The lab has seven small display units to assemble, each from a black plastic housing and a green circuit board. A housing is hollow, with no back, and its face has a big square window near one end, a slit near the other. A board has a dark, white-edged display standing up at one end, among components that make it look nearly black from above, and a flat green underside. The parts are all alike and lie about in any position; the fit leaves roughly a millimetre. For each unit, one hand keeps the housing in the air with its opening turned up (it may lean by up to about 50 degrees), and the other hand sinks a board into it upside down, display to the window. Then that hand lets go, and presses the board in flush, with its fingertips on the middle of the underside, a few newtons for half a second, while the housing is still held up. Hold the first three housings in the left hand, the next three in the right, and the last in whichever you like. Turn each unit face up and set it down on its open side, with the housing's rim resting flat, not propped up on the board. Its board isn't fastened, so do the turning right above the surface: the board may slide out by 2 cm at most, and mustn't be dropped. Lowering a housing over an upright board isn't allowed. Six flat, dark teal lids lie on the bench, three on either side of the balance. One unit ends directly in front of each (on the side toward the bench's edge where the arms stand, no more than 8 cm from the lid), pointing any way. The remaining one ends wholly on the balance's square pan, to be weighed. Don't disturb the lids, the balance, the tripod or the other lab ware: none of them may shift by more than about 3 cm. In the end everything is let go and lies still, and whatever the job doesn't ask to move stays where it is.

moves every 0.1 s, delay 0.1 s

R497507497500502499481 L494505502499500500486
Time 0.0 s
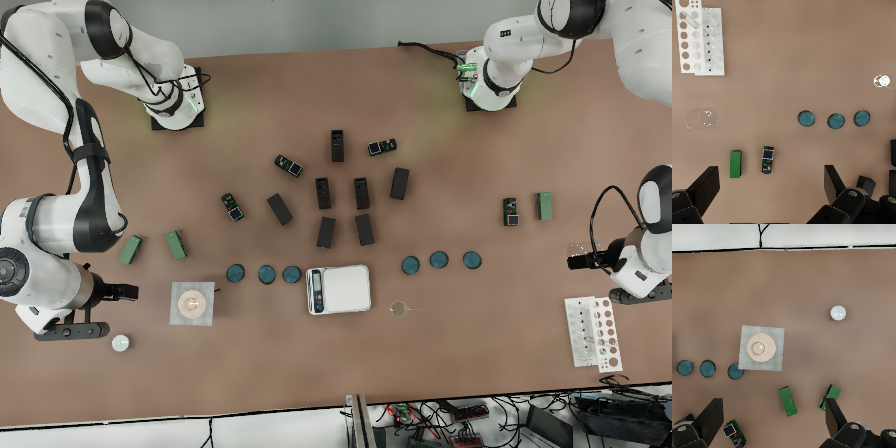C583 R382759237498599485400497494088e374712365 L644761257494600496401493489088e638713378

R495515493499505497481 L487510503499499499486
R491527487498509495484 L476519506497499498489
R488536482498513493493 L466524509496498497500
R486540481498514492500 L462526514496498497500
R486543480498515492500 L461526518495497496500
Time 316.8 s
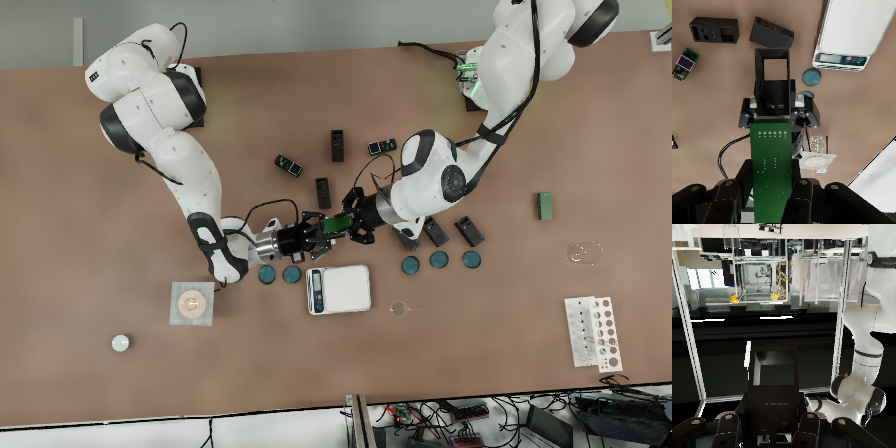C583 R509812281594475522478503597041e407739335 L506786281440579487521500402035e614714384

R496500499504501497490
R496500500504500497490
R497500500503500498490
R498500500
hold
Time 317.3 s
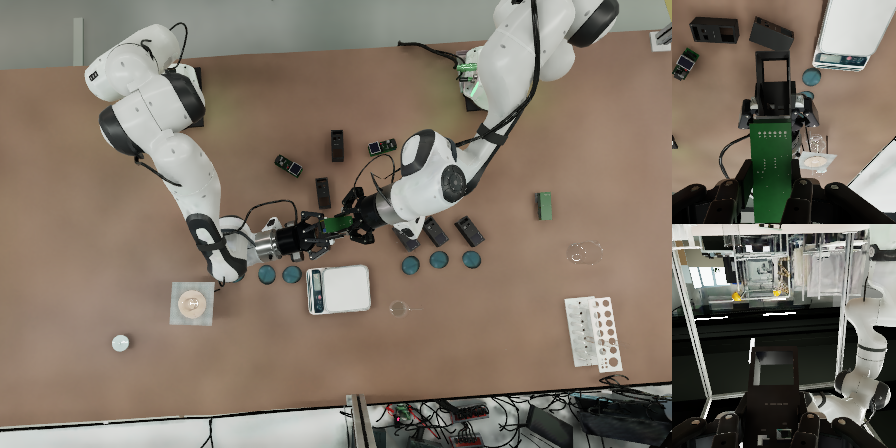C583 R508812281594472520479500598041e407739334 L506786281440579487521500402035e614714384

hold
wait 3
L503503500499499500490
L505505501
L512512502496496500490
L518518504494494499490
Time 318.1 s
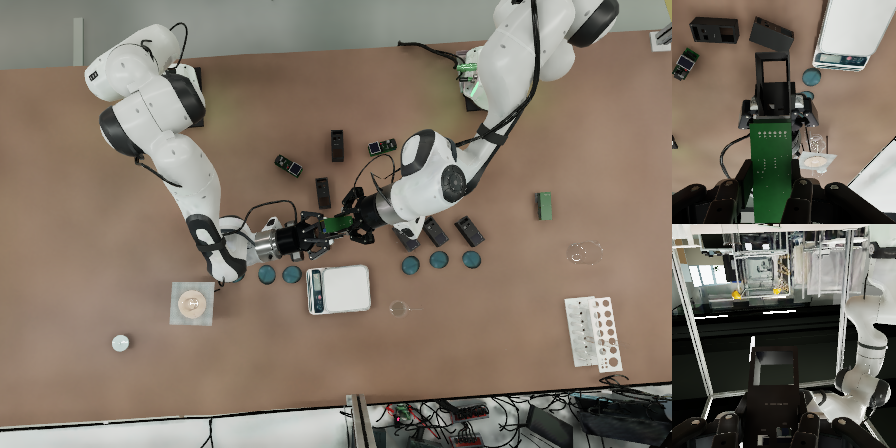C583 R507812281594471520479499598041e407739334 L506786281440579487521500402035e614714384

L524524507492492499490
L526523512492493499490
L523517515493494499490
L522513516494495499490
L519510515495496499490
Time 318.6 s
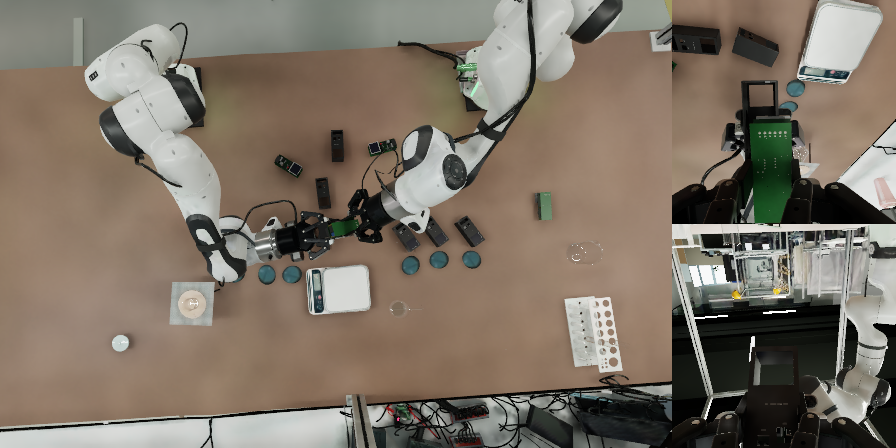C583 R507812281594471520479499598041e407739334 L511795279442578476529492405035e616713386

L518508513496496500490
L514506512497496500490
L510505511497497500490
L507504510497498500490
L505504510
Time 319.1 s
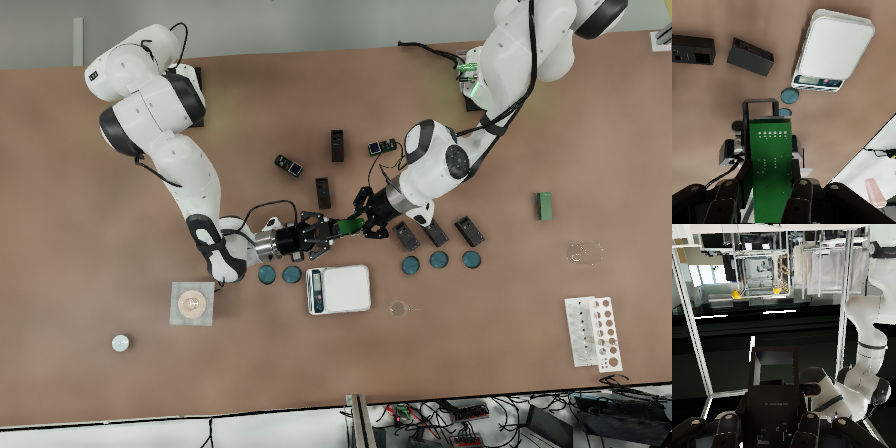C583 R507812281594471520479500598041e407739334 L515798281444578472532489406035e618712387

L504504509
L503504508
L502504507
L501504506
L501504506
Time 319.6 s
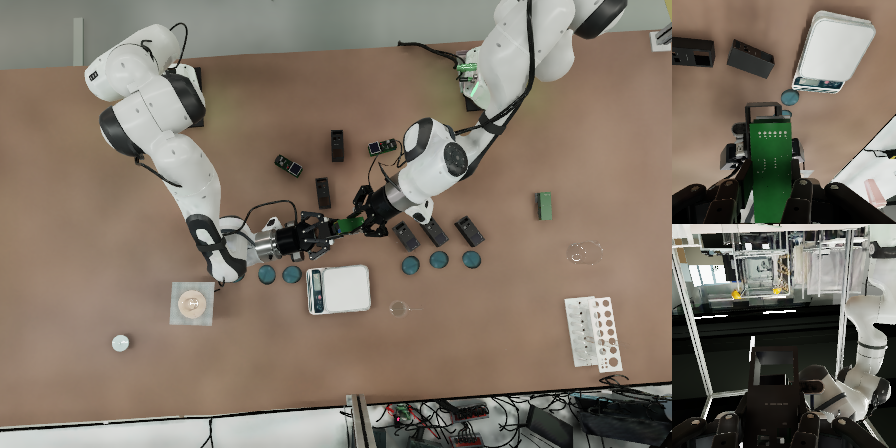C583 R508812281594471521478500598041e407739334 L515799282444578471532488406035e618712388

L501504505
L502503505
L502503504
L502503504
L502502504
L501502504
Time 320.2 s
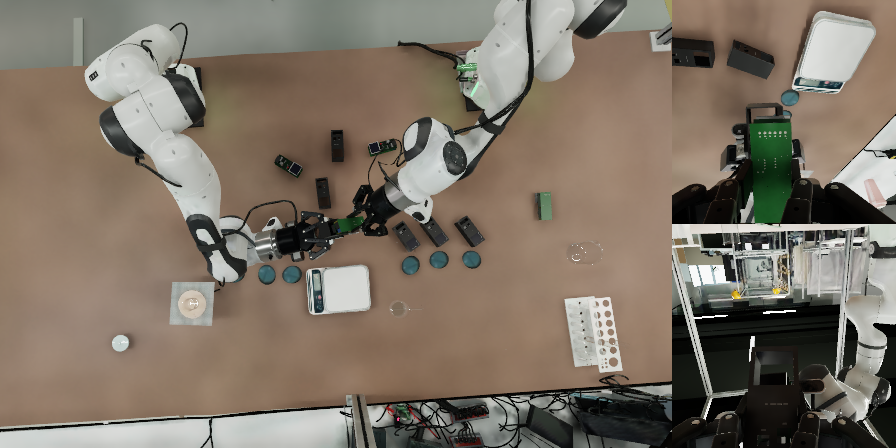C583 R508812281594471521478500598041e407739334 L514800282444577470532487406035e618712388

L501500504
L501499503
L501497502
L501497502
L501497502
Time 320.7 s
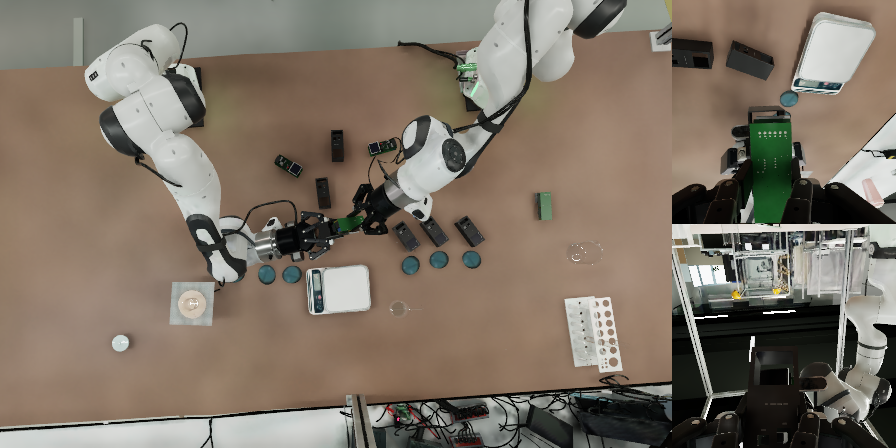C583 R508812281594471521478500598041e407739334 L515801283444577469533486406035e618712388

L501498502
hold
hold
hold
hold
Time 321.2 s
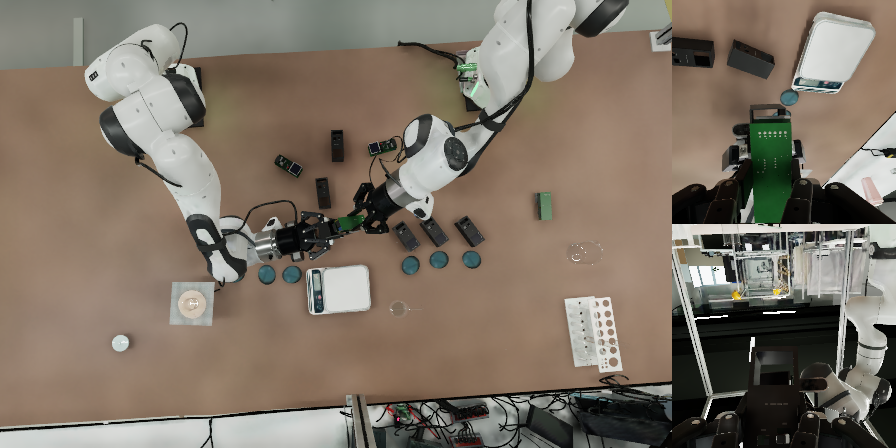C583 R508812281594472520478500598041e407739334 L515800283444577469533487406035e619711389

hold
L499502499
L498503500
L498504500
L497504499
L497505499
L497505498
L496505497
L496506497
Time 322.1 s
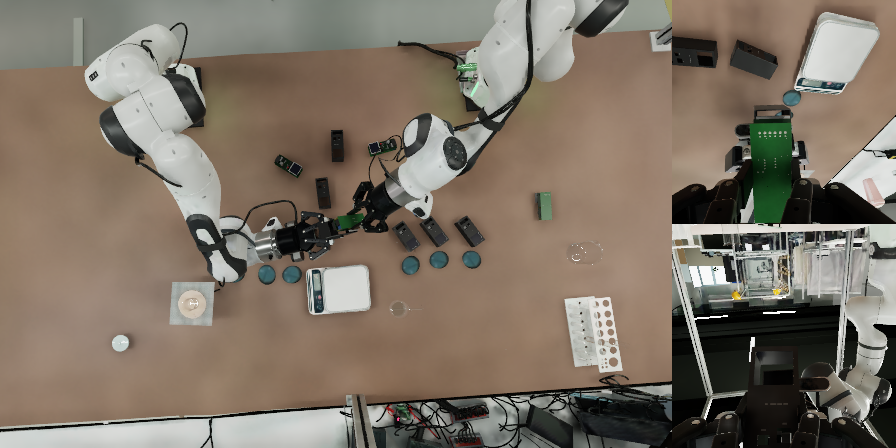C583 R508812281594472520478500598041e407739334 L515801284444577470533488406035e619711389

L497505496
L497505496
L498505496
L498506497
L498505497
L498505498
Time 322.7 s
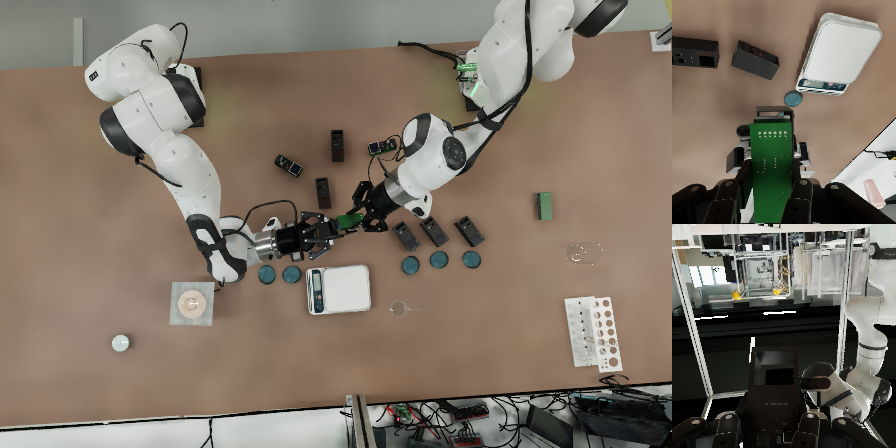C583 R508812281594472520479500598041e407739334 L514802284444577470533488406035e618711389

R500498501 L498504499
R500498501 L498504499
R500498501 L498504499
R500498501 L498504499
R500498502 L498504499
R500498502 L498503499
R500498502 L499503499
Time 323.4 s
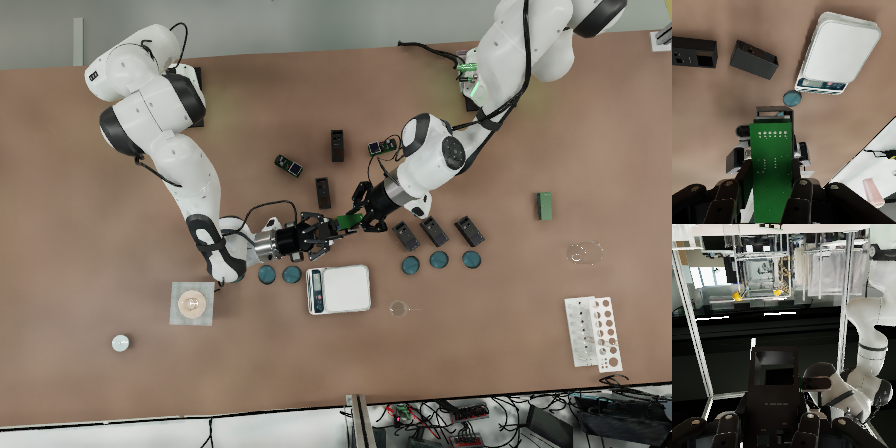C583 R507812281594472520479500598041e407739334 L514802284444577470533487406035e618712388

R501497502 L499503499
R501497502 L499502499
R501497502 L499502499
R501497502 L500501499
R501497502 L500500500
R501497502 L501499500
R501497502 L501498500
R501497502 L502497501
R501497502 L503496501
R501497502 L503495501
R501497502 L504494501
R501497502 L504493502
R501497502 L505492502
R501498502 L505491502
R501498502 L506491502
R501499502 L505491502
L505492501
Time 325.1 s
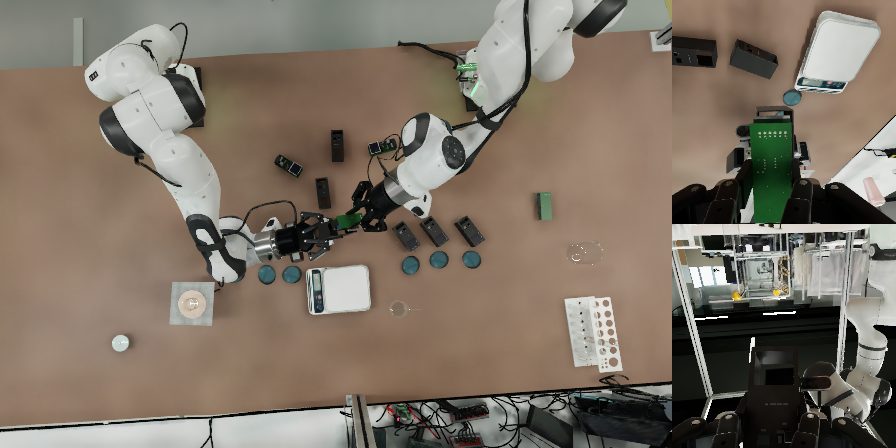C583 R507812281594472521479500598041e407739334 L514801284443576469533487406035e618712389

L505493500
L505494499
L504495498
L504495497
L504496496
L503496495
L503496495
L503496495
L503496495
L503496495
L503496495
L503496495
L503496495
L503496495
L503496495
L503496495
L503496495
L503496495
L503496495
L503496495
L504495496
L504495497
L505494498
L505494499
L506493500
L506493501
L506493501
L506493501
L506494500500500500490
L506495499
L506495498500499501490
L505496497
L505497496
L505497495
L505497495500499502490
L505497495
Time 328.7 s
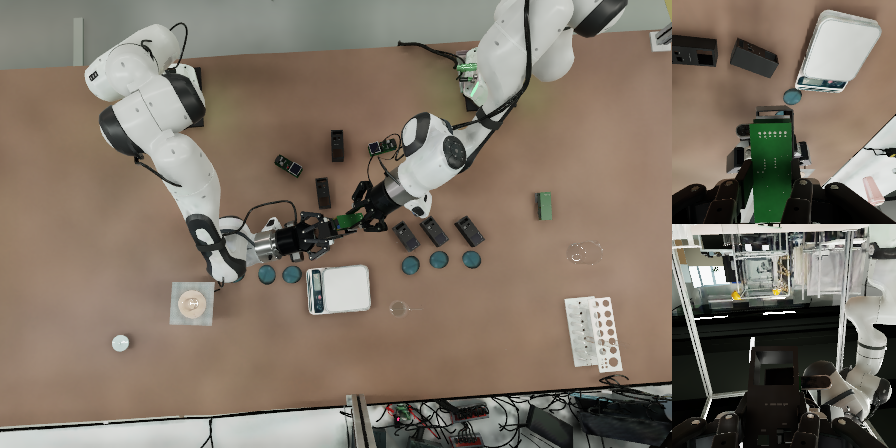C583 R507811281594472521478500598041e407739334 L514801284443576469533487406035e618711389

L504497495
L504497495
L504497495
L504497495
L504497495
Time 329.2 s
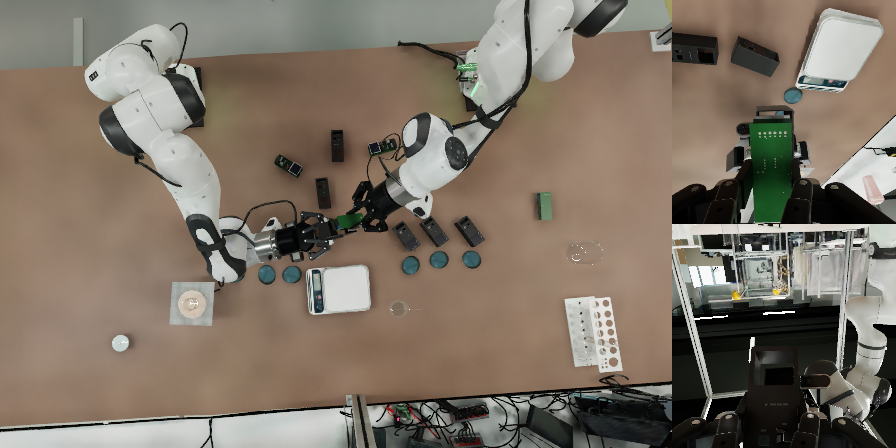C583 R507811281594472521478500598041e407739334 L514801284442576470533488406035e618711389

L504497495
L504497495
L504497495
L504497495
L504497495
L504497495
L504497495
L504497495
L504497495
L504497495
L505496496
L506495496
L507494496
L508492496
L509491496
L510490497
L511488497
L512488497
L512488497
R499503499 L512488497
R498505497 L511489497
R496506494 L510489498
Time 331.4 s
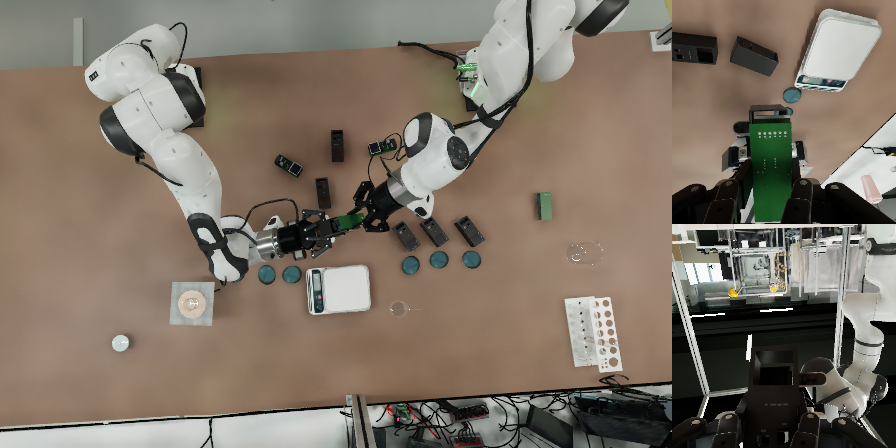C583 R509810283593470522477500597041e407739334 L515801284442575469534488407035e619711389

R496506494 L510489498
R496506494 L509489499
R496506494 L508490500
R497505495 L506492502
R498504497 L504496504
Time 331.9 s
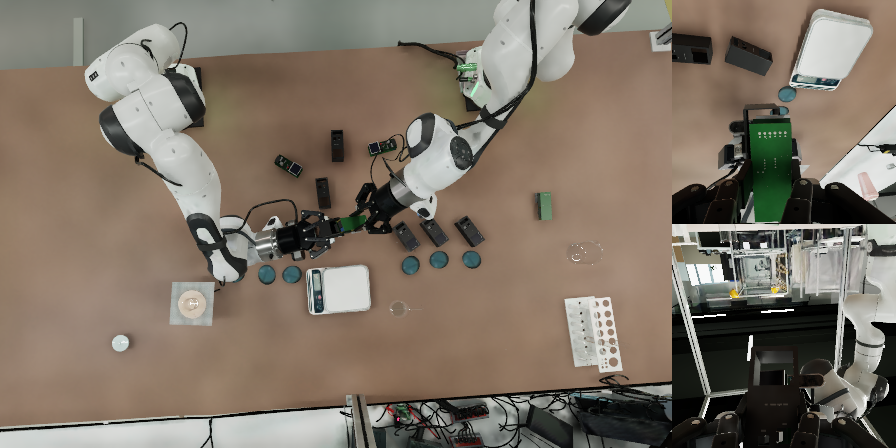C583 R508811282593471521478500597041e407739334 L516798282442575468534486407035e620711389

R500503498 L502500505
L501502504
L500503502
L499502501
hold
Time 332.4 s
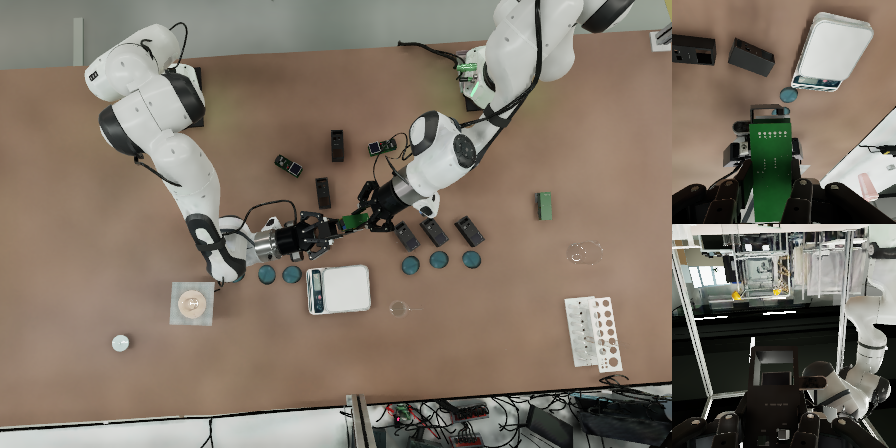C583 R507812281594472520478499598041e407739334 L518798284442575469534488407035e622711390

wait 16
L497497498500501500490
L494494497501502500490
L488488495504504499490
L483483493506506499490
L478479489507507499490
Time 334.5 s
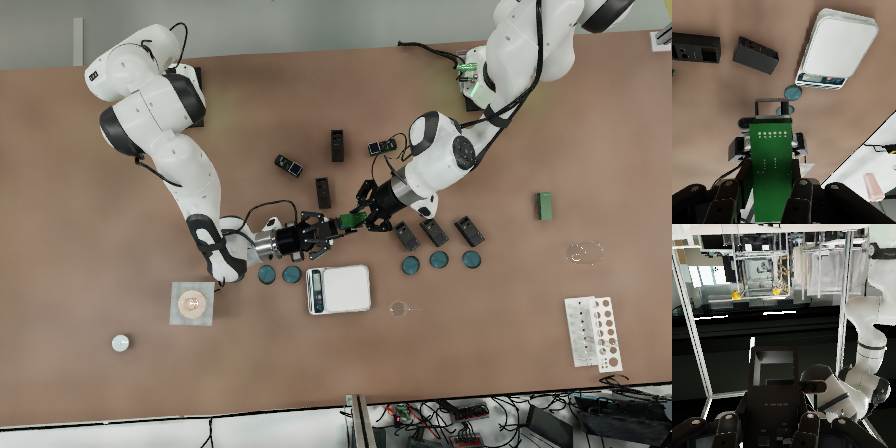C583 R508812281594472521478500598041e407739334 L516796285441576472531490406035e621711390

L475477487508507499490
L476480486507506499490
L477483487507506499490
L483490488505504499490
L488495490503502499490
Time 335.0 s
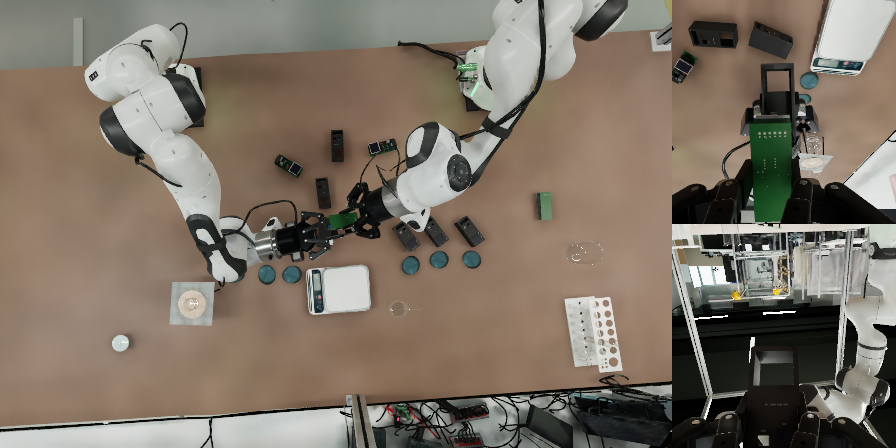C583 R508812281594472521478500598041e407739334 L508787283440578484523498403034e618712386

L492499492
L495500495
L497500496
L499500497
L499500498
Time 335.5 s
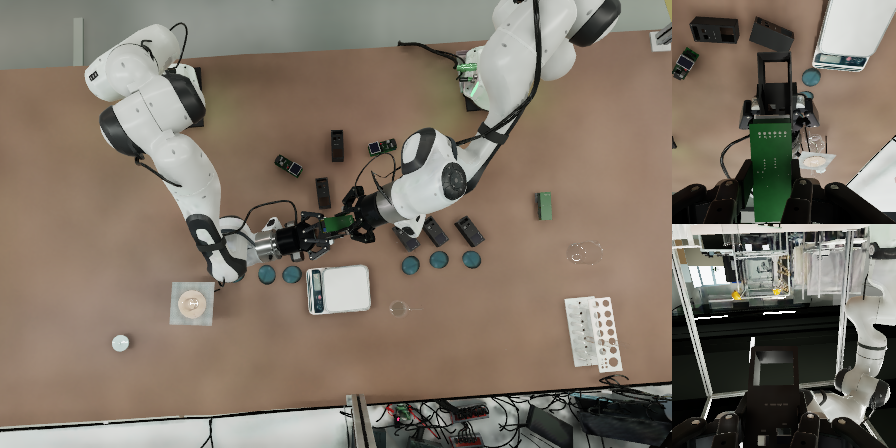C583 R508812281594472521478500598041e407739334 L506786281440579486522500402034e615713384

L499500498
L499500498
L499500498
hold
hold
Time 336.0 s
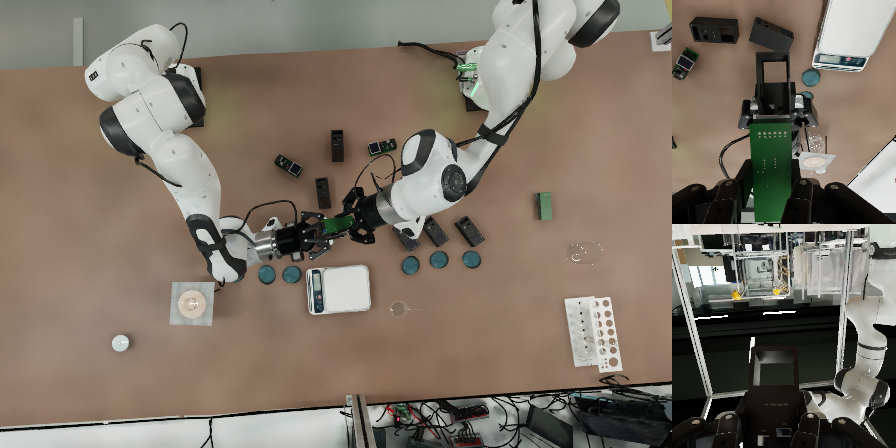C583 R508812281594472521478500598041e407739334 L506786280440579487522500402034e615714383

hold
hold
hold
hold
hold
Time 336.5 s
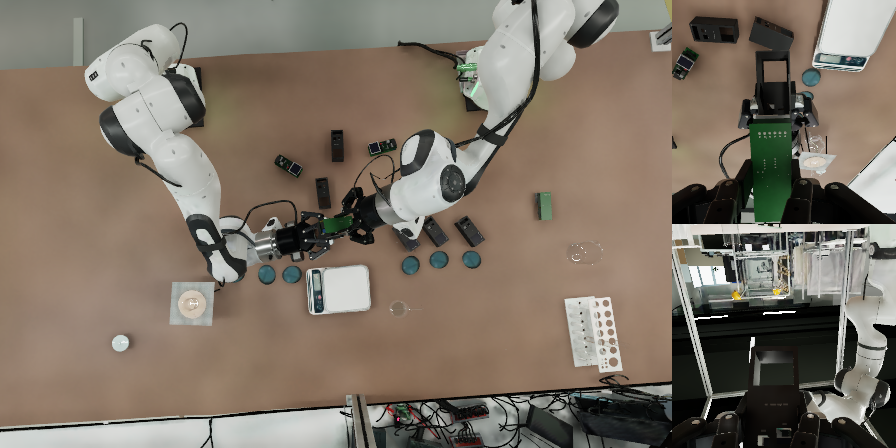C583 R508812281594472521478500598041e407739334 L506786281440579487522500402034e614714383

hold
L503502501
L505505501498499501490
L511511503496497501490
L516516505494495502490
L522521508492494502490
L526521512491494503490
L522514514493496503490
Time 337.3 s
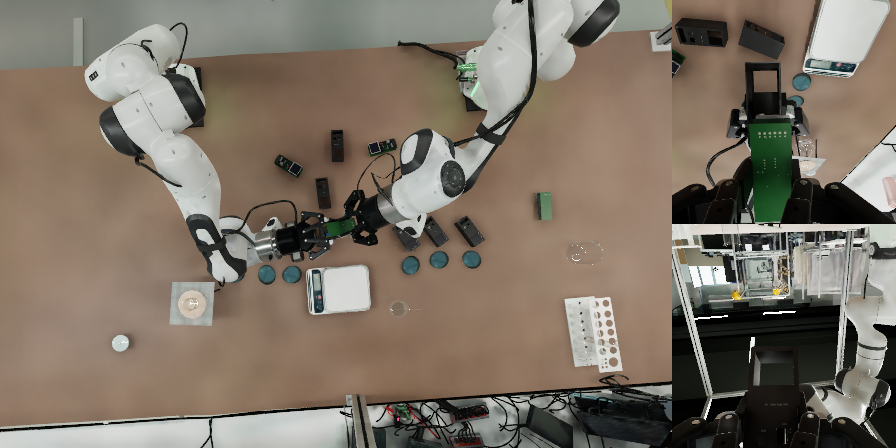C583 R508812281594472521478500598041e407739334 L508791279441578480527495404034e615713384

L522511516493496504490
L520509515493496504490
L518509515493497504490
L516510515494497503490
L515509514495498503490
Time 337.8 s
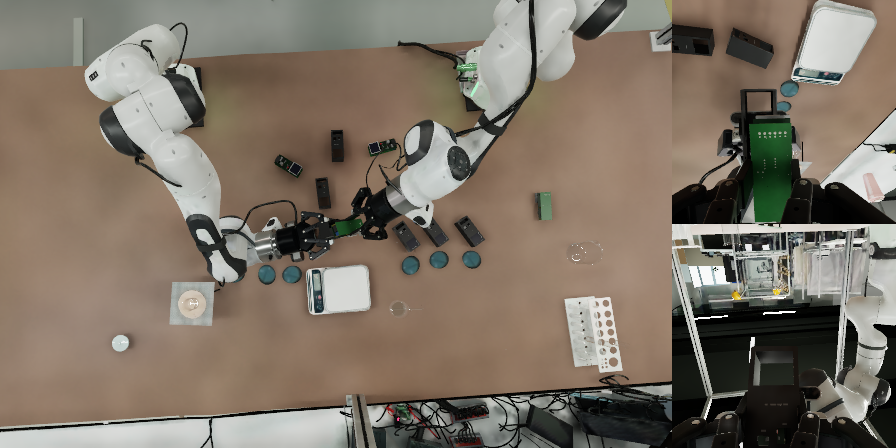C583 R508812281594472521478500598041e407739334 L513796280441576471533490406034e618712387

L512506512496499502490
L509504510497500502490
L506503509497500502490
L504502508497500502490
L503504508497500502490
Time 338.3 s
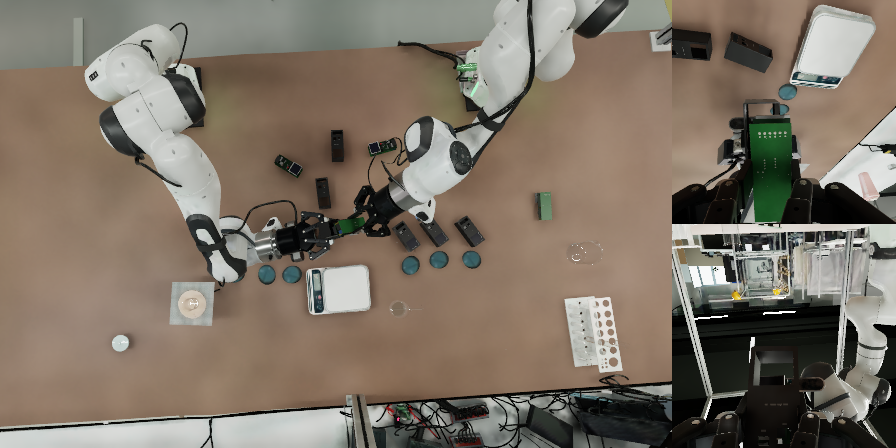C583 R508812281594472521478500598041e407739334 L515799281441574469534488407034e618712388

L503504507
L503505506
L503505505
L503504505
L504504504
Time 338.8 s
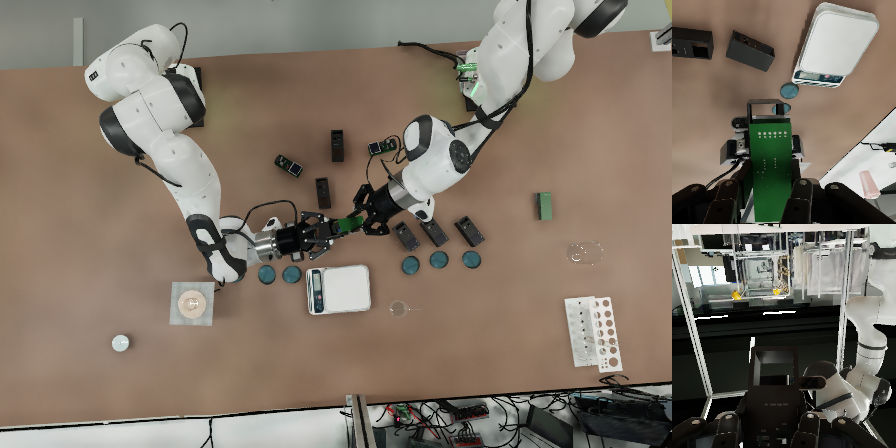C583 R508812281594472521478500598041e407739334 L514800282440574469534488407034e618712388

L504504504
L504504503
L504504503
L504503504
L504501503
L503499502
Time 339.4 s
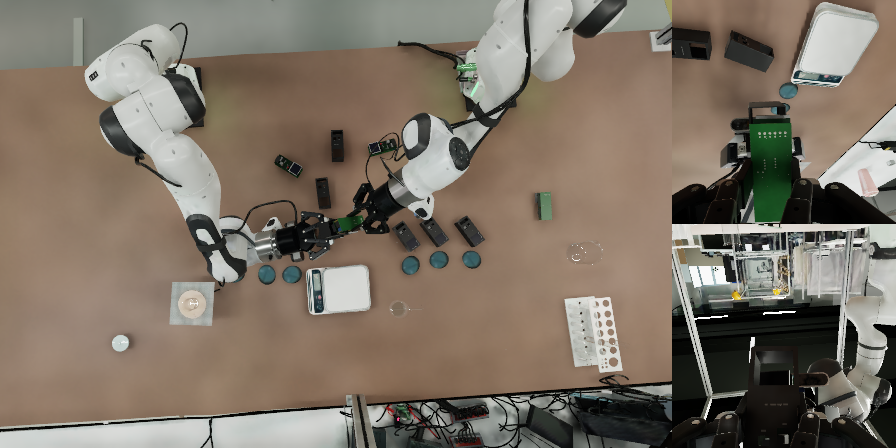C583 R508812281594472521478500598041e407739334 L514801283440573467534487407034e618712388

L503497501
L503496500
L502497501
L501498501
hold
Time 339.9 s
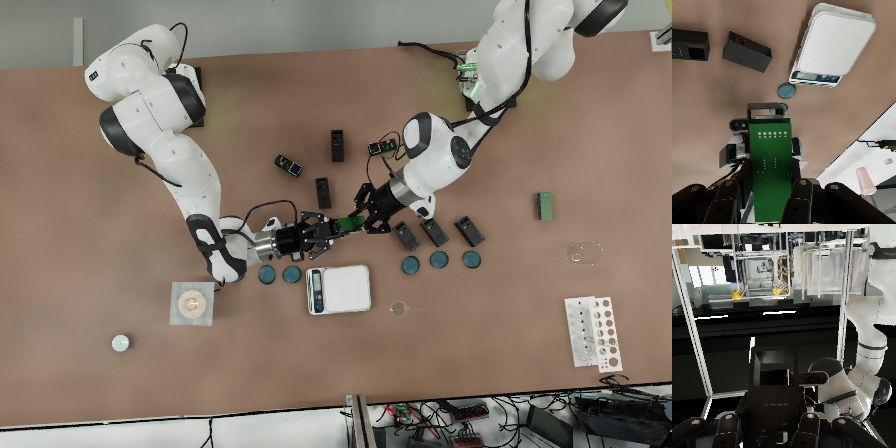C583 R508812281594472521478500598041e407739334 L515801283440573467534486407034e619711389

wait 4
L499502500
L498502500
L498503501
L497504500
L497505500
L497505499
L496505499
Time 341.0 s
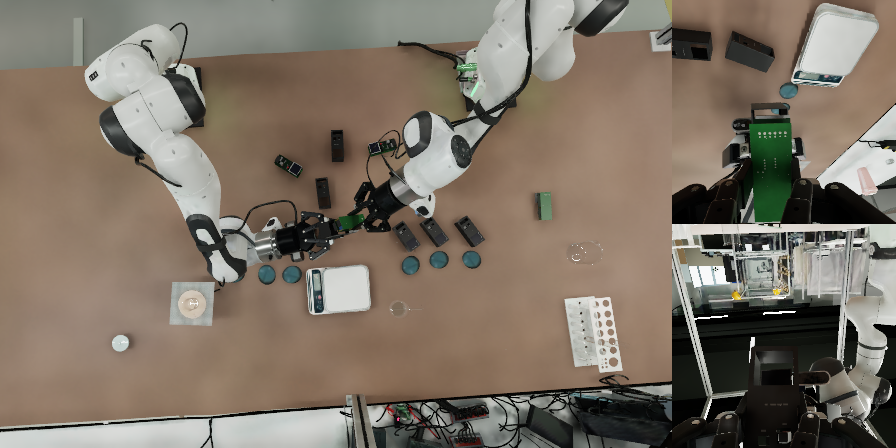C583 R508812281594472521478500598041e407739334 L515801284440573467534486407034e619711389

L496506498
L496505498
L497505497
L498505497
L498506498
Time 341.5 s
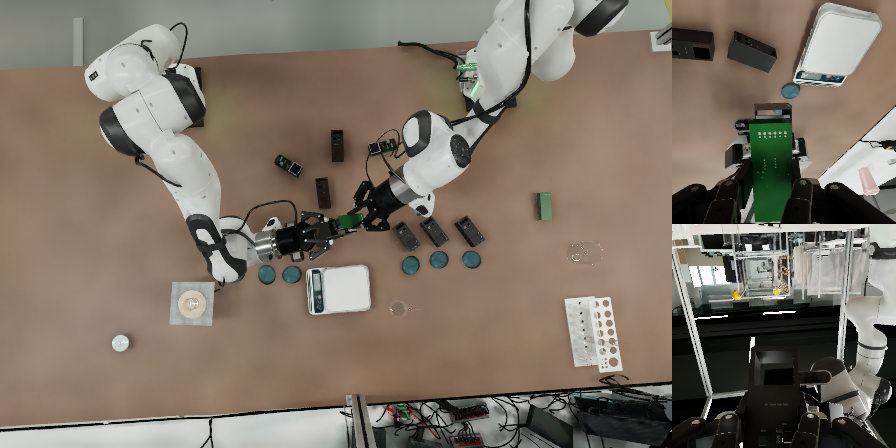C583 R508812281594472521478500598041e407739334 L515801284439573468534487407034e619711389

L498506498
L498505499
L498505498
L498504498
L498504498
L498504498
L498504498
L498504498
L498504498
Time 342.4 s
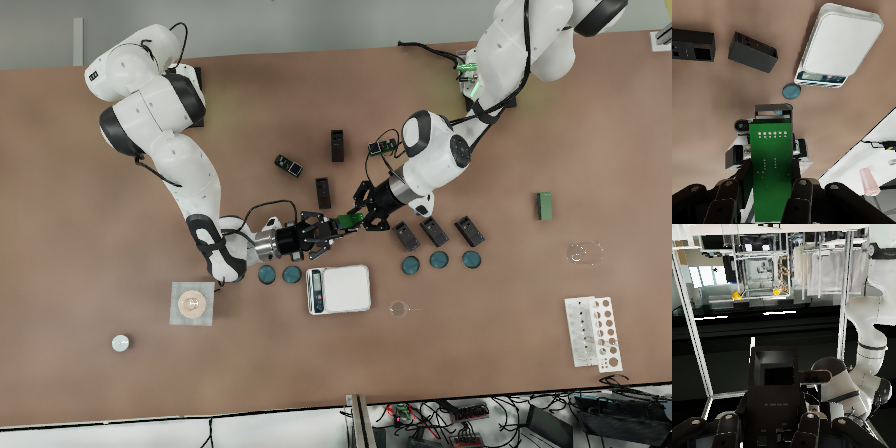C583 R507812281594472520479499598041e407739334 L515802285439573468534487407035e619711389

L499503498
R501498500 L499503498
R501497501 L499502498
R501497501 L499502498
R501497501 L499502498
R501497501 L499502498501500500490
R501497501 L499502498502501501490
R501497501 L499503498
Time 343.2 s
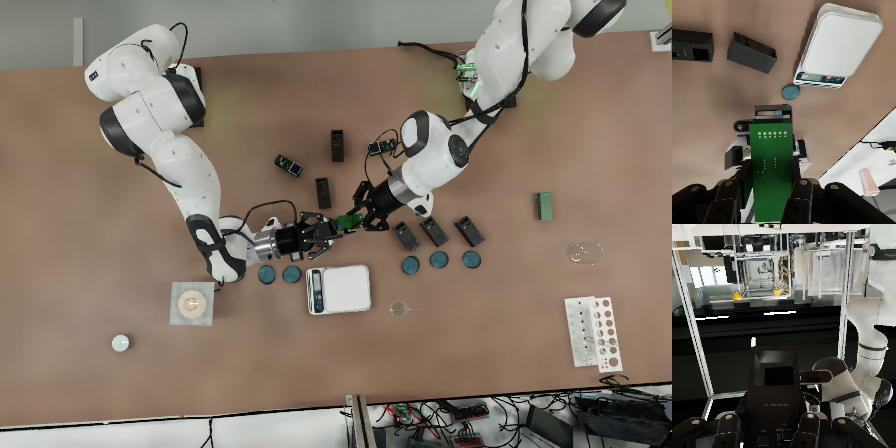C583 R507812281594472520479499598041e407740334 L514803284440573467534486407034e618712389

R501497501 L499503498503502502490
R502497501 L499503498503503502490
R502497502 L499503498503503501490
R502497502 L499503499503503501490
R502497502 L499502499502502500490
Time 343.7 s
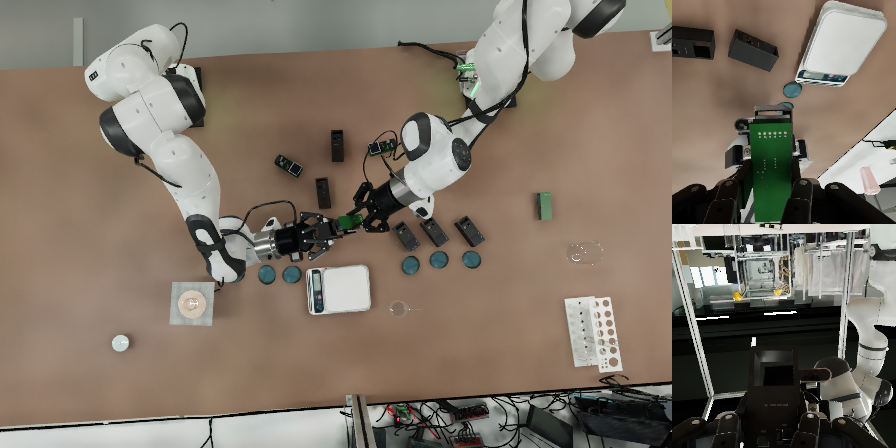C583 R507813281594472520479499598041e407739334 L514803284438572469534488407034e618712388

R502497502 L498502499
R502497502 L498502499
R502497502 L498502499
R502497502 L498503499
R502497502 L498503499
R502497502 L498503499
R502497502 L499502499
R502498502 L500501499500501500490
R502498502 L501500498500500501490
R502498502 L501500498499499501490
R502498502 L502499498
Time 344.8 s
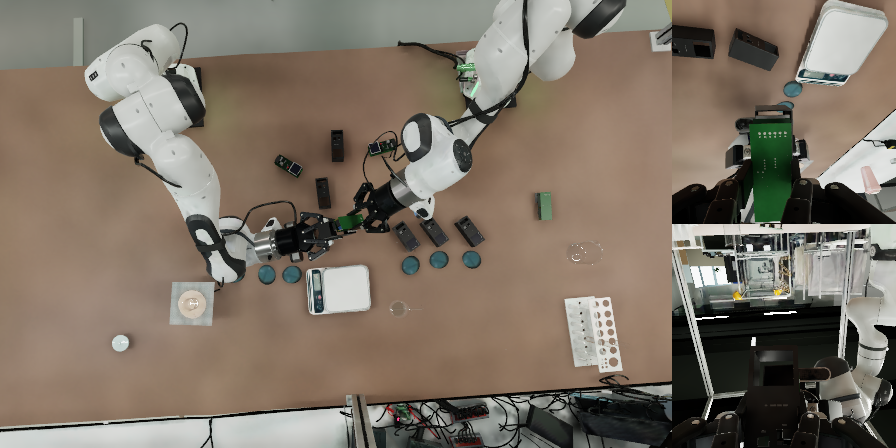C583 R507812280594472520479500598041e407739334 L514803284437571469534489407034e618712388

R502498502 L503498497498499501490
R502498503 L502498498
R502498503 L502498498
R502499504 L502499499
R502499504 L502499499
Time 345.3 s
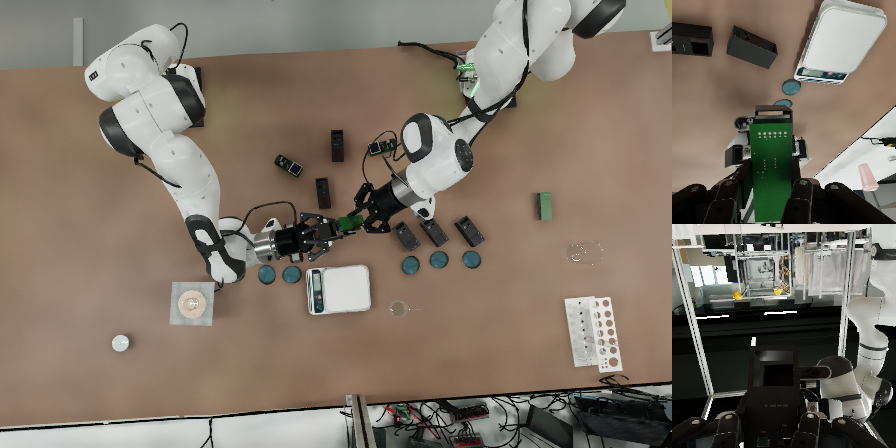C583 R507812280594472520479500598041e407739334 L515803283436570468534489407034e618712388

R502499504 L502499499
R502499504 L502499499
R502499504 L502499499
R502500504 L502499499
R502500504 L502499499
R502500505 L502499499
R502500505 L502499499
R502500505 L502499499
R502500505 L502499499
R502500505 L502499499
R502500505 L503499500498499501490
R502500505 L503499500
R502500505 L504499501498499502490
R502500505 L504499501
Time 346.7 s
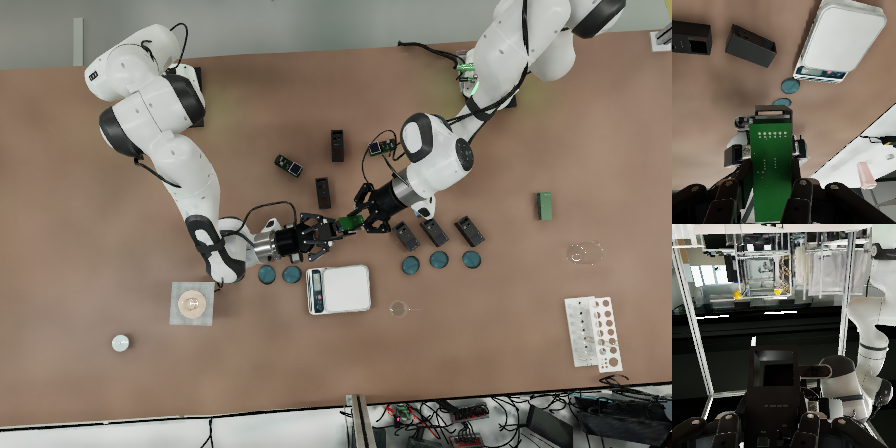C583 R507812280594472520479500598041e407739334 L515803283436569467535488407034e618712388

R502500505 L504498501
R502500505 L503498501
R502500505 L503498501
R502500505 L503498501
R502500505 L503498501
R502500505 L503498501
R502500505 L503498501
R502500505 L503498501
R502500505 L503498501
R502500505 L503498501
R502500505 L503498501
R502500505 L503498501
R502500505 L503498501
R502500505 L503498501
R502500505 L503498502499500502490
R502500505 L504497502
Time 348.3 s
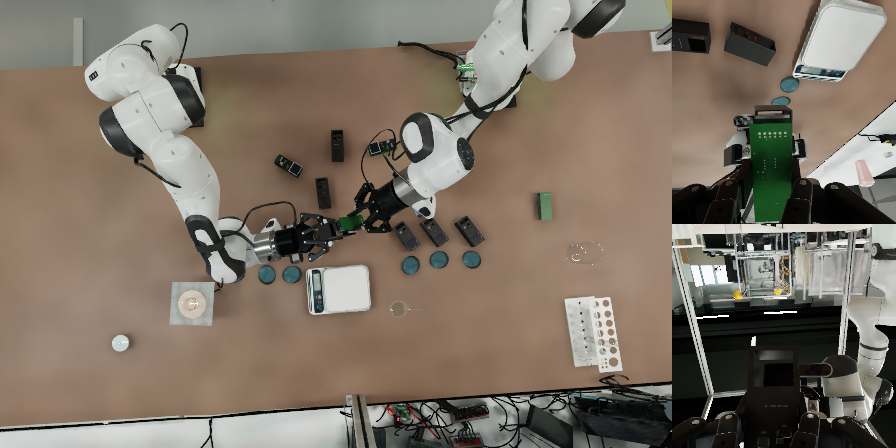C583 R507812280594472520479500598041e407739334 L515803283435568466536488407034e618712388

R502500505 L503497502
R502500505 L503496502499501501490
R502500505 L503496502
R502500505 L503496502
R502500505 L503496502
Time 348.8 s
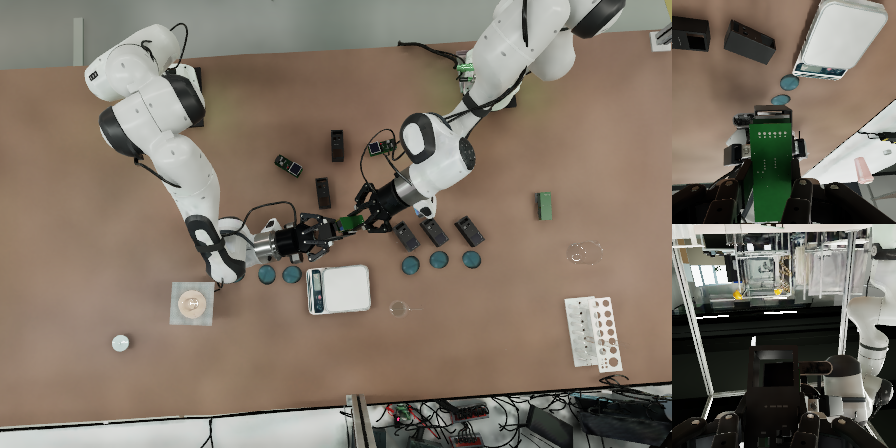C583 R507812280594472520479500598041e407739334 L515803283434567466536488407034e618712388

R502500505 L503496502
R502500505 L503496502
R502500505 L503496502
R502500505 L503496502
R502500505 L503496502
R502500505 L503496502
R502500505 L503496502
R502500505 L503496502
R502500505 L503496502
R502500505 L503496502
R502500505 L503496502
R502500505 L503496501499500502490
R502500505 L503496500
R502500505 L503496499
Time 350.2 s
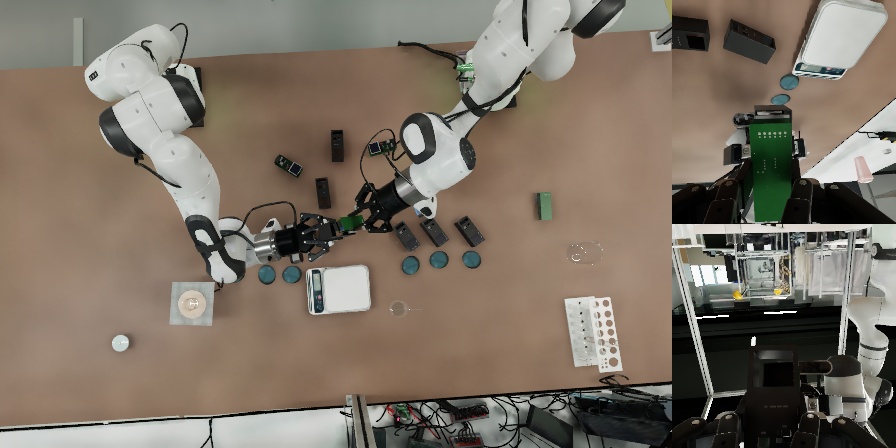C583 R507812280594472520479500598041e407739334 L515803283434567466536488407034e618712388

R502500505 L503496499499501502490
R501500505 L503496499
R501500505 L503496499
R501500505 L503495499
R501500505 L502495499
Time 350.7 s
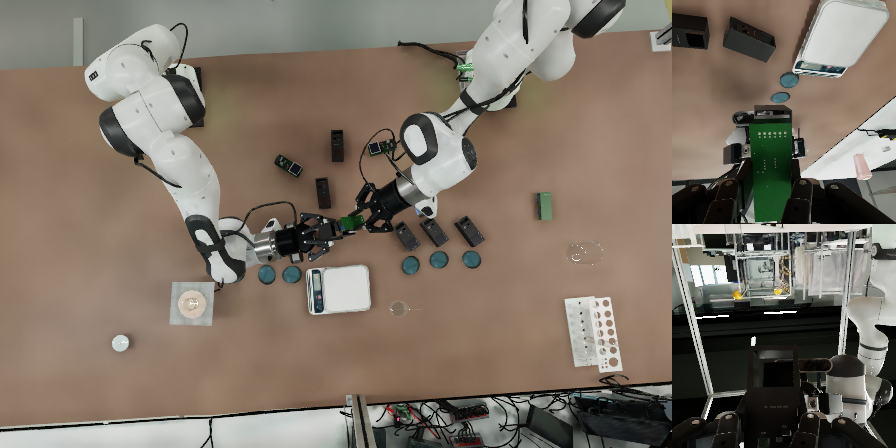C583 R507812280594472520479500598041e407739334 L515803283433565465536488408034e618712389

R501500505 L503495498
R501500505 L502495498
R501500505 L502495499
R501500505 L502495499
R501500505 L502495499
R500504502 L502494499
R499505501 L502494499
R499505501 L501494499
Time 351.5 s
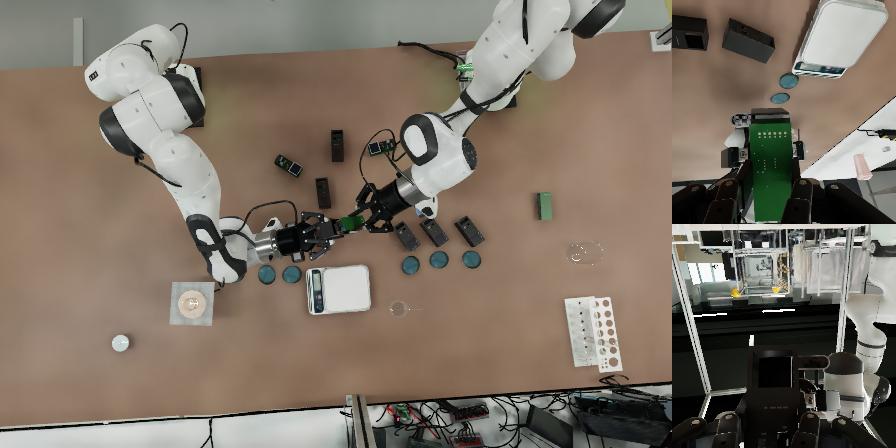C583 R508811281593471521478501598041e407739334 L516804283433565465536488407034e618712388

R499505501 L501494499
R499505501 L501494499
R499505501 L502494500
R499505501 L503495500
R499504500 L503496501
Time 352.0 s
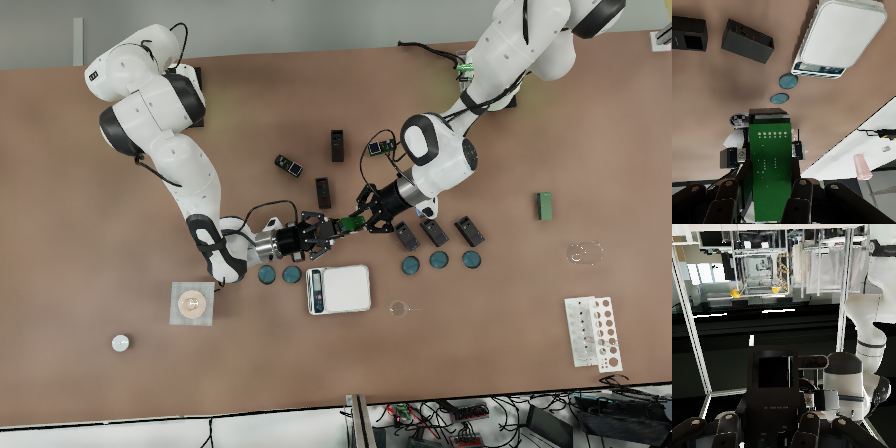C583 R508811281593471521478500598041e407739334 L516804283433565465536488407034e618712388

R497503499 L502496504
R497503497 L501497506
R496502496 L500498507
R496502495 L500497507501501502490
R496501495 L499497507501501503490
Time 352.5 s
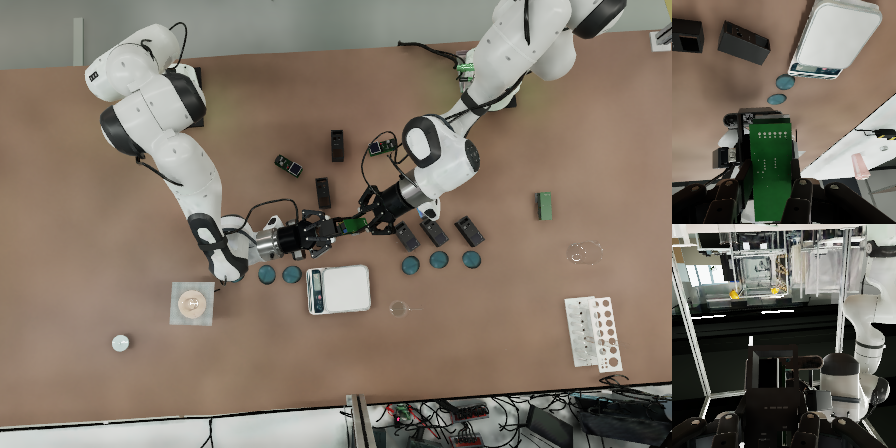C583 R508811282593471521478499597041e407739334 L517804282433565465536487408034e618712388

R497501495 L499497507500501504490
R498501497 L498496507500501504490
L497495506499501504490
L496494506499501504490
L495494505499501505490
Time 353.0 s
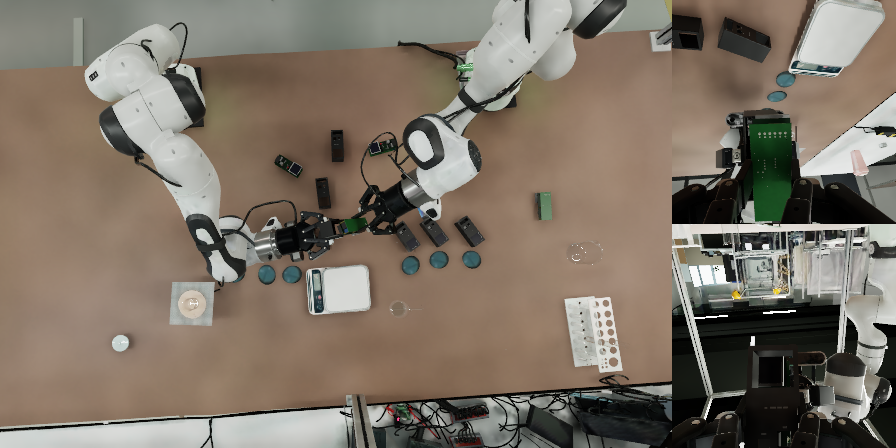C583 R507811281594471520478499598041e407739334 L518804282431563464537488408034e618712388

L495493505499501505490
L495493504499501504490
L495492504500501503490
L495492504
L495492504
